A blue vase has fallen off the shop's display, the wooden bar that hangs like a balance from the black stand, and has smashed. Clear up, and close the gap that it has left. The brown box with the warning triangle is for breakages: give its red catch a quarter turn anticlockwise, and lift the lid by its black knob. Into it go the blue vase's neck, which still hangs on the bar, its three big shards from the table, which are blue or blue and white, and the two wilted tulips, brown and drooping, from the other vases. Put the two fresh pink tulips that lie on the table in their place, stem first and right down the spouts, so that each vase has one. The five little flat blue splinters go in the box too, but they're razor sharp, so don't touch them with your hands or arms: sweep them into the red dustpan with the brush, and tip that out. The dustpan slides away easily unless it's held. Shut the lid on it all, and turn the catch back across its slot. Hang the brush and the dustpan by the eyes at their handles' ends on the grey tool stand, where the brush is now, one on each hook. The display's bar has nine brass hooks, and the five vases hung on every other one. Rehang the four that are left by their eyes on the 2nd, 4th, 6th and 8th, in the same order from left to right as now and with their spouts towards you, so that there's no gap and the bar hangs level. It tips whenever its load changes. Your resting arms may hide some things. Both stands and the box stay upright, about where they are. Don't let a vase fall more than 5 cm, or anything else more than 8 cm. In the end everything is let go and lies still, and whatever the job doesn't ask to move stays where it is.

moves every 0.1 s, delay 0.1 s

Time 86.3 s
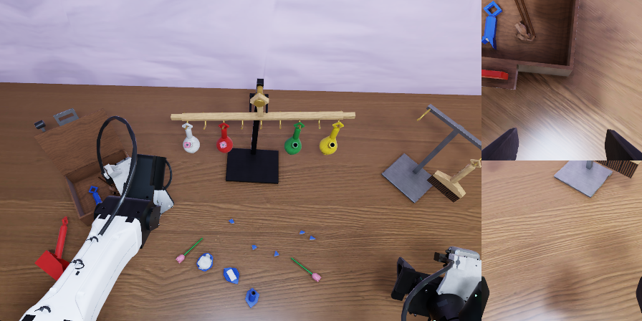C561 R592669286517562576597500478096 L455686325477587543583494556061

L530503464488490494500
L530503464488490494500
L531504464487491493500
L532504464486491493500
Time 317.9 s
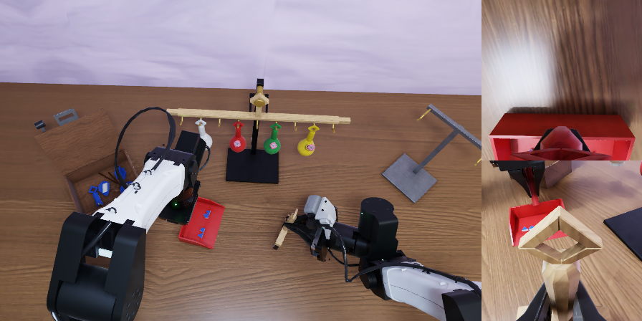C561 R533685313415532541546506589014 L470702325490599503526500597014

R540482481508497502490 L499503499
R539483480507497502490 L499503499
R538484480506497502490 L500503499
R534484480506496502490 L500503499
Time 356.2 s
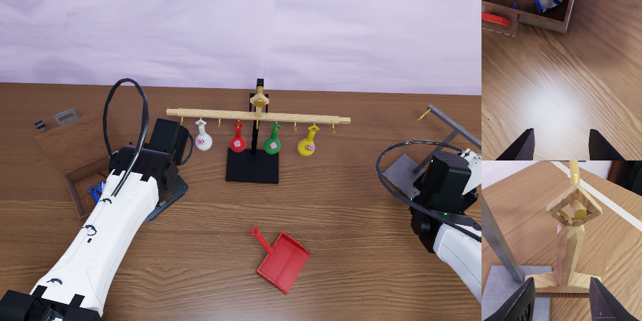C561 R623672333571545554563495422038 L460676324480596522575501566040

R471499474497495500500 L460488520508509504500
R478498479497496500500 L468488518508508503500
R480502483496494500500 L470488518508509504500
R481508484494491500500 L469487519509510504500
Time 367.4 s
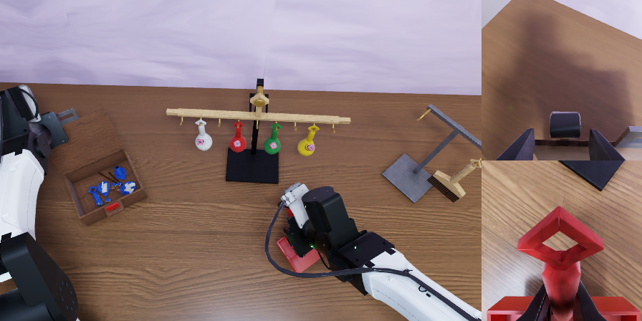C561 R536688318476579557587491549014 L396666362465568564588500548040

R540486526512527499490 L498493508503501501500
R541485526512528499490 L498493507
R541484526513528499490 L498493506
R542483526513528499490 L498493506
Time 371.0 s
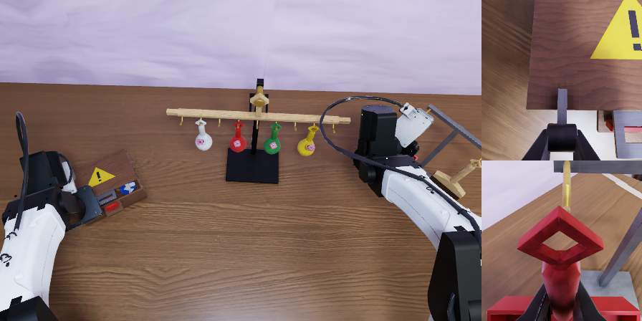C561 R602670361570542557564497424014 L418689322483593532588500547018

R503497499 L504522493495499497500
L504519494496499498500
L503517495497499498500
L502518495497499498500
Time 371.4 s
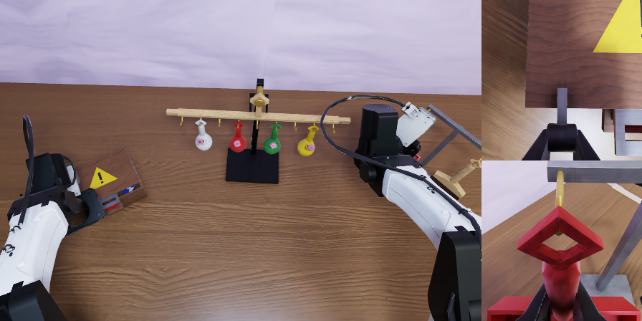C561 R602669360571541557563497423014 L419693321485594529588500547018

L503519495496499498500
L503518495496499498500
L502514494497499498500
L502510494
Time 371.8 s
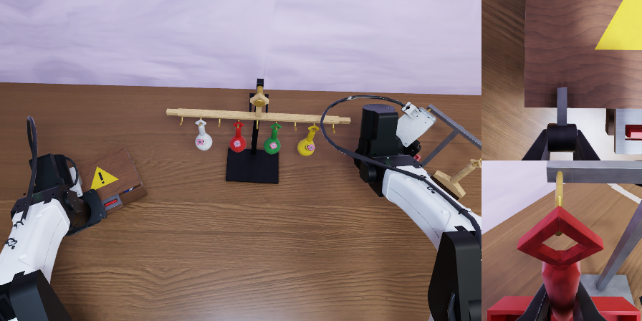C561 R602669360572541557563497423014 L419696321486595527589500547018

L502508494
L502508494
L502508494
L502508494
L502506495
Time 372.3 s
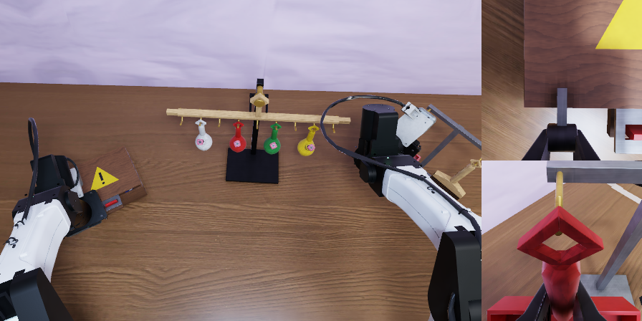C561 R602669360572541557563497423014 L419697321486595527589500547018

L502505495
L502503495
L502503495
L502502495
L502502495
L502502495
L502502495
L502502495
L502502495
L501502496
L501502496
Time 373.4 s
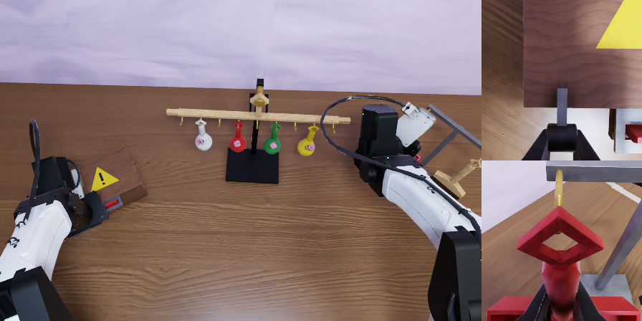C561 R602670360572541557563497423014 L419698321486595527588500547018

L501501497
L501501497
L501501497
L501501497
L501501498
L500501498
hold
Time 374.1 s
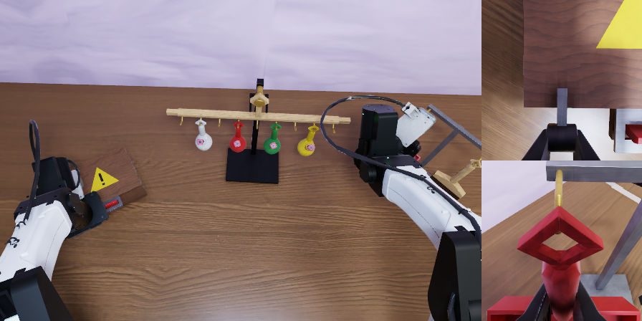C561 R602670360572541557563497423014 L419698321486595527588500548018

hold
hold
R501502503 L500500499500500500518
R501504505 L500500499500500500518
R501503505 L500499502501501501512
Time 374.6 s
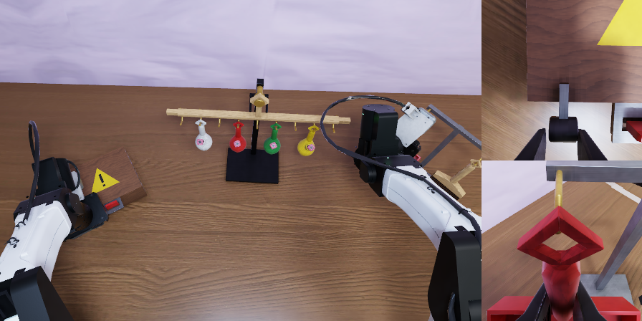C561 R602670360572541557563497423014 L419699318487596523587500549035

R502503505 L499497507503502502500
R501503504 L498496509503502502500
R501503504 L499496509503502502500
R501503504 L499496508503502502500
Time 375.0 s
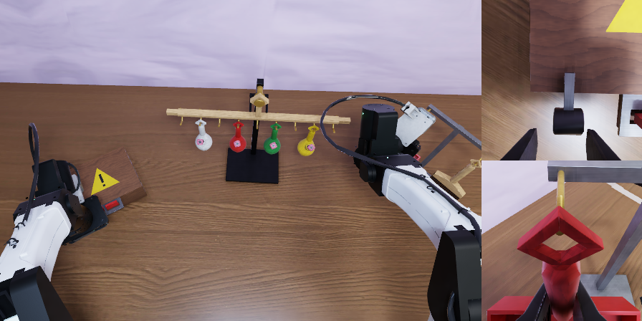C561 R602670361571541557563497423014 L419699318487596523587500549036

R502503503 L499496507503501501500
R501503503 L501491502501501501500
R501501502 L506485497
L512479499497501498490
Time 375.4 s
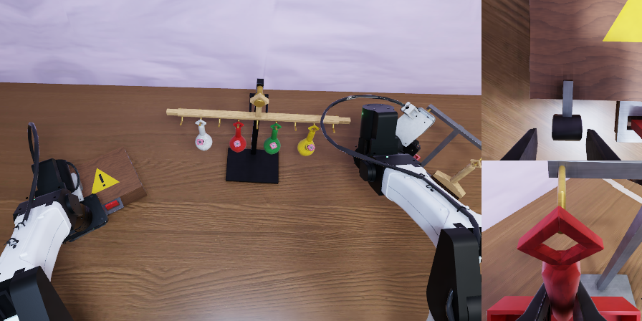C561 R603671361571542556563496422014 L419699319487596524587500549036

R500498501 L518474504494501497490
L520473511492500495495
L520481509490499494500
L519494501487498493500
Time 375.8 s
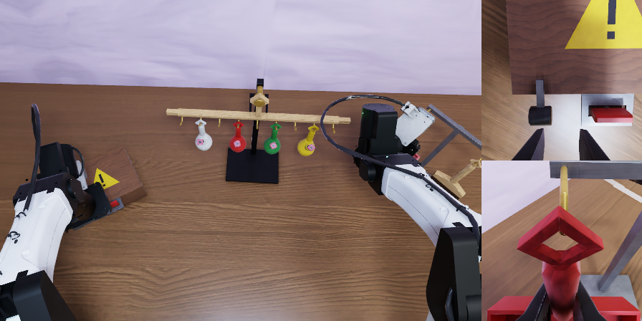C561 R603671362571541557563497423014 L424690325489597523589499546026

L517501494486498494500
L515500493488498494500
L513497496490498495500
L511496497492498496500
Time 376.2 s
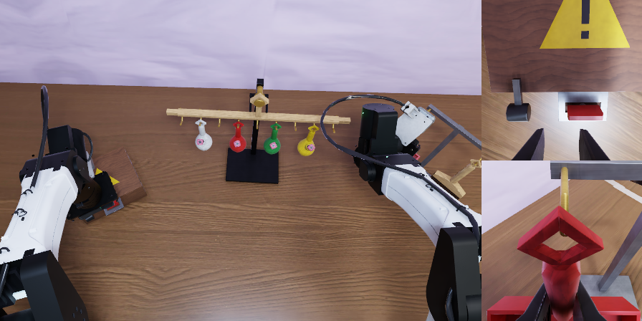C561 R603670362571541557563497423014 L427689326493599513589500546026

L511497498492498496500
L512497498492498496500
L512497498492498496500
L510498497494498496500
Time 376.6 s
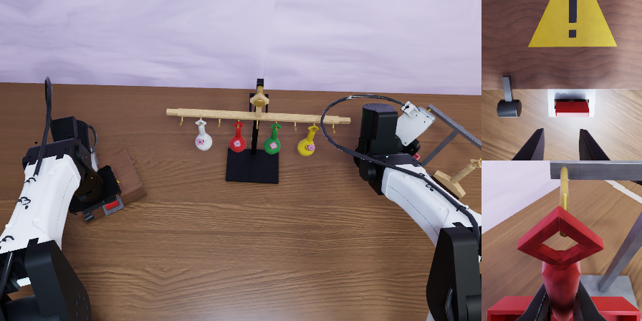C561 R603670362571541557563497423014 L430688328495599509589500546026

L507499495495498497500
L505500494496498498500
L504500495496498498500
L504500496497499498500
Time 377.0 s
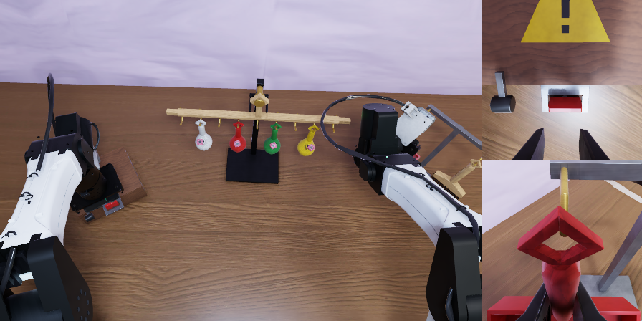C561 R603670362571541557563497423014 L431688327496600507588500547026

L504500496497499498500
L503500497
L502500498
hold
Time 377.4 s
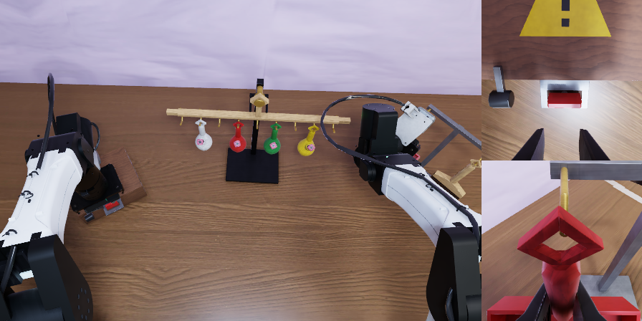C561 R603670362571541557563497423014 L431688326497600505588500548026

hold
hold
hold
hold
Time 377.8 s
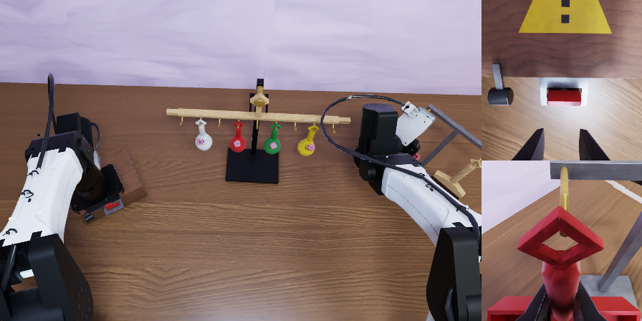C561 R603670362571541557563497423014 L432688326498600504588500548026

R501500500 L497504504497499499500
R502500500 L494509508493499497500
R503501501499501500490 L495508507494477496500
R504502502 L497506500496454497500
R504503504 L499501493498436498500
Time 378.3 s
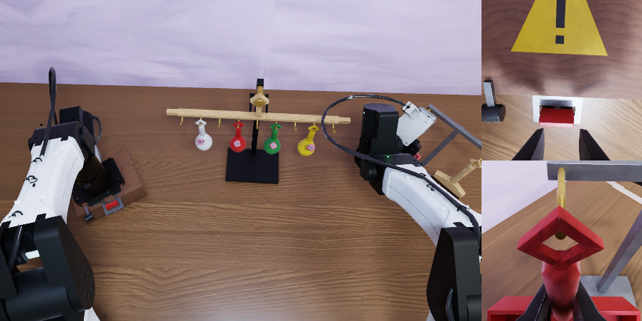C561 R604670362572541556563497422014 L431691330500600499580500560026

R504505504 L498498494499427499500
R504507505498501500490 L498498496499422500500
R504508505 L497498496499419500500
R503508504 L497498496499418500500
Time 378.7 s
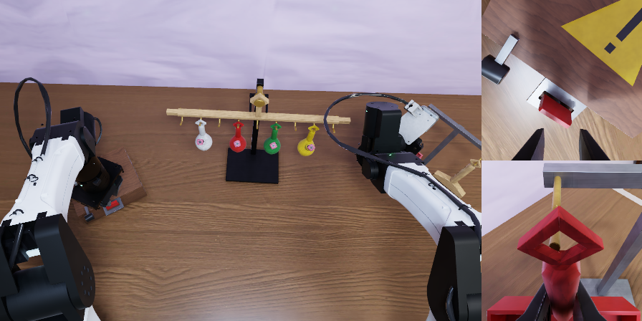C561 R605670363572541556562498422014 L432691330501600499522501598026

R503508502 L497499496499418500500
R502508501 L497504495499440500500
R502508501 L497510495499462500500
R502508501 L497514495499480501500
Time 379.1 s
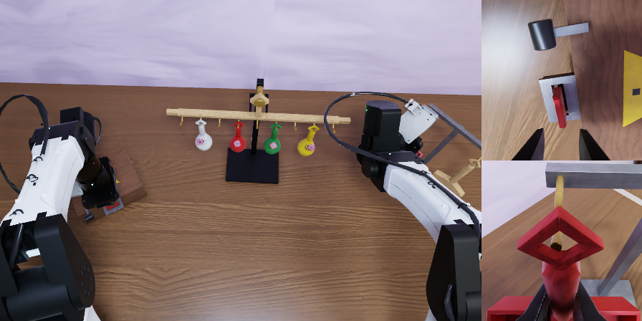C561 R605670363572541556562498422014 L432691330502600500460500592026

R502507501 L498517493499489500500
R501505500 L498518493498494500500
R499501500 L497518494498497500500
L497514495
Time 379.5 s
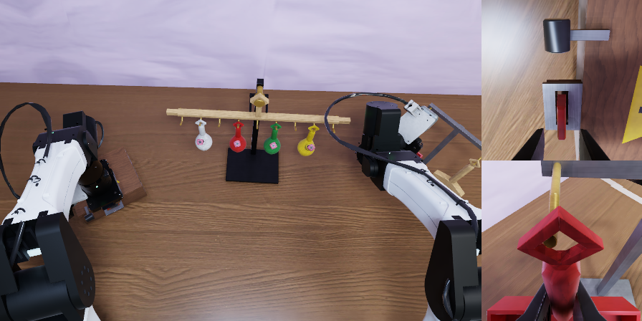C561 R606672363572542555562496421014 L432694330501600501453500588026

L497511494
L497508493
L498507492
L498507492
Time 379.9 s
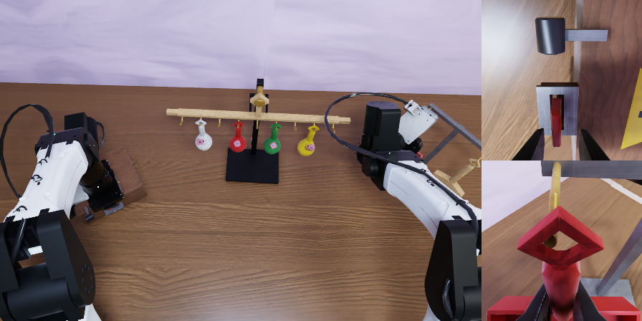C561 R606672363572542555562496421014 L431695330501600501453499588026

L498507491
L497506493498499500473
L497503495499499500473
L498501498500499501491
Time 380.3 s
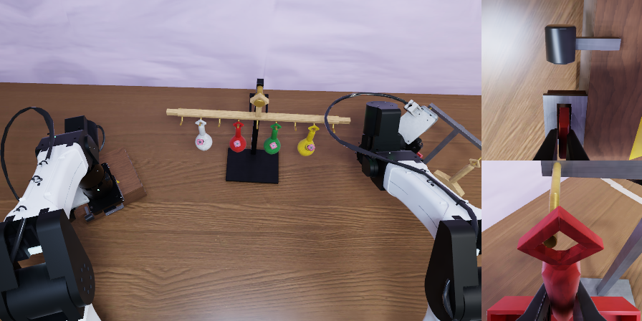C561 R606672363572542555562496421014 L431697329502600500453501588006

L499501497499499500495
L499501497499499500495
L499501497499500501494
L499501497499518501495
L499501497499536500494
L499501497499552501495
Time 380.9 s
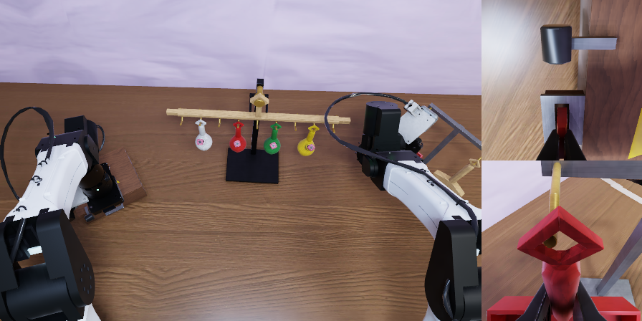C561 R606672363572542555562496421014 L431697329502600500462501592006

L499501497500561501495
L499501498500565500495
L499501498500568501495
L498501499500569500495
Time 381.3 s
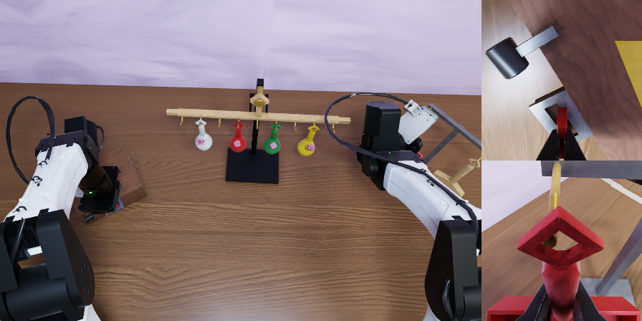C561 R606672363572542555562496421014 L431697328502600499518501598006

L499501499500569500494
L499501500500569500494
L499501501501569500494
L499501501501551500494
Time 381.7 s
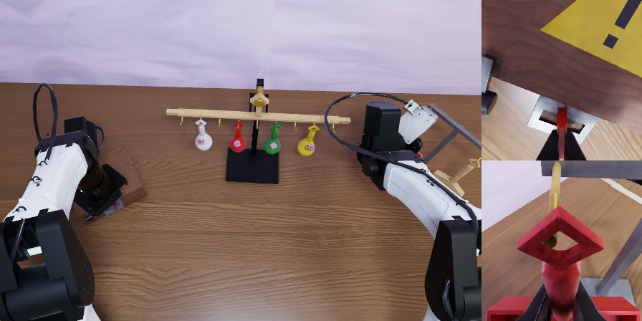C561 R606672363572542555562496421014 L431697328501600498573501568006

L500501502501533500494
L500501502501518500494
L500501502501510500494
L500501502501506500517
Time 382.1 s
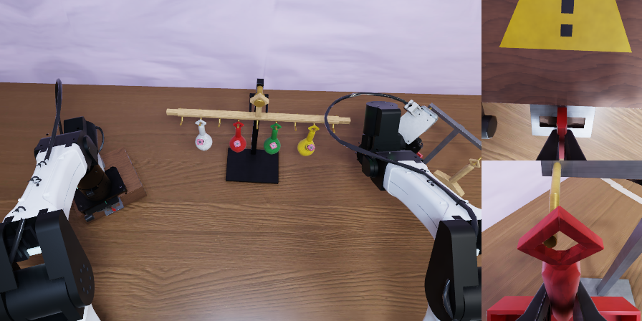C561 R606672363572542555562496421014 L431697328501600497587500549006

L500501502501505500517
L500501502501503500513
L500499503
L500499503
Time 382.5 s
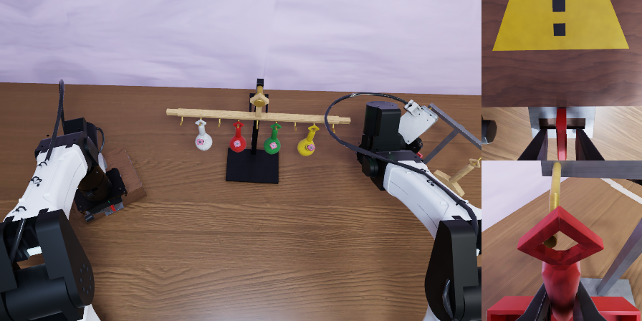C561 R606672363572542555562496421014 L431697328501600498589500545022

L500499502
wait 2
L500491502500498500500
L500482502501497500500
L501475501503497502500
L503473499505497503500
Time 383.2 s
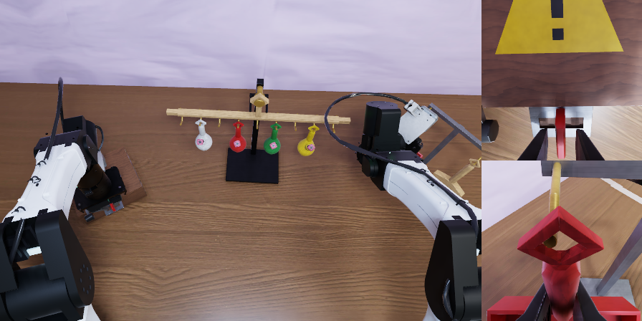C561 R606672363572542555562496421014 L431696328501600498589500545022

L504472496507497504500
L503472496507497504500
L503475496507498504500
L503480498507499505500
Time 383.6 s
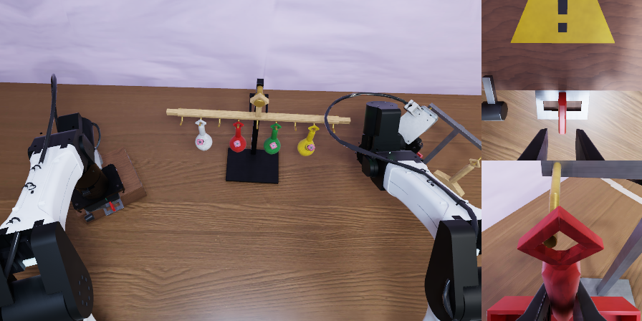C561 R606672363572542555562496421014 L431690328499600503588499547022

L503482496507499505500
L502481497508499505500
L501479499510499505500
L501480501509498505500
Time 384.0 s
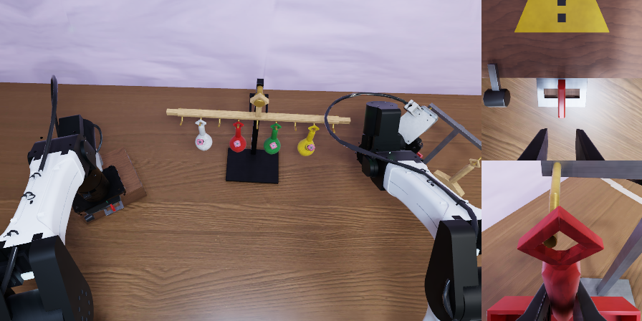C561 R606672363572542555562496421014 L432688326497600507588500547022

L501484502507499504500
L501487503506499504500
L500490501504499503500
L500490500504499503500
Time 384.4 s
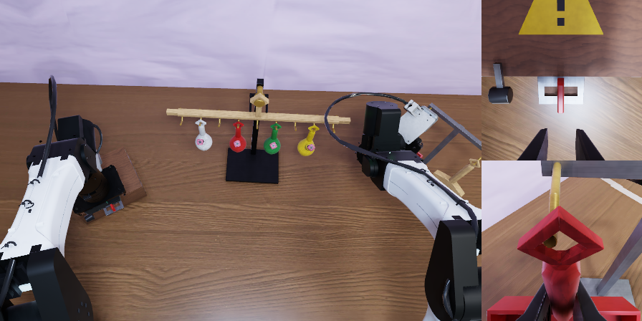C561 R606672363572542555562496421014 L432687326495599510588500547022

L500489501504499502500
L500489501504499502500
L500490501504499502500
L500494501
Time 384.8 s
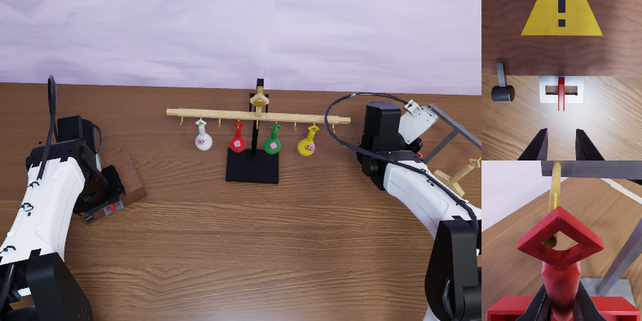C561 R606672363572542555562496421014 L432684326493599513588500547022

hold
hold
hold
hold
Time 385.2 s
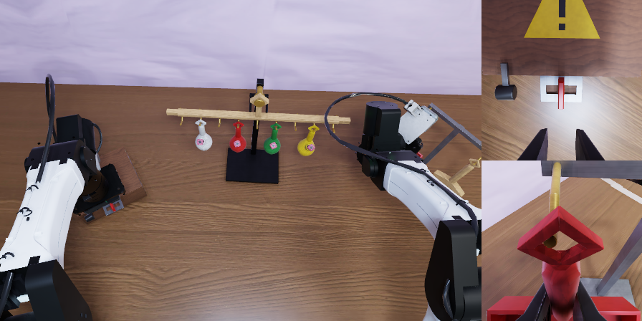C561 R606672363572542555562496421014 L432684326492599514588500548022

R501501501
R503502503500501500490
R504503504
R503503506
R504504508
R506505509501502500490
R506506509
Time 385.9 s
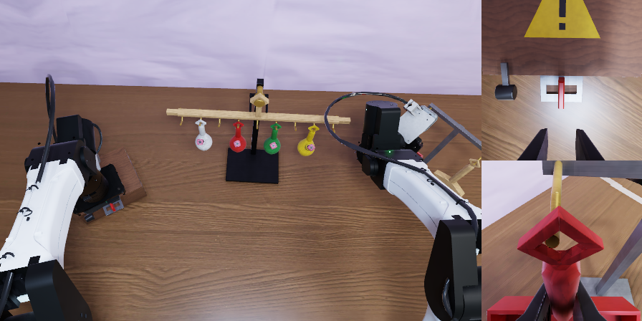C561 R606673363573543554562495421014 L432684326492599514588500548022

R506507508
R505505507
R505504506
R504504506
